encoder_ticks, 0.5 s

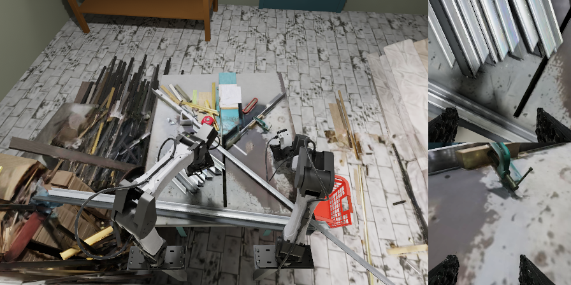R joints -14 120 54 26 -28 -22, 482 -273 62, 77 28 -57, 36 -93 2, 47. L joints -31 94 80 -65 -7 -54, 300 75 195, 22 1 -98, 39 -92 8, 60. Camera -145 0 1046, 55 2 -83, 0 -100 -2
1889,3410,2664,2338,1728,1793,47,1696,3123,2955,1314,1971,1432,60

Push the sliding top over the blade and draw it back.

1949,3584,2829,2530,1758,1939,46,1813,2977,2883,1285,1957,1632,60
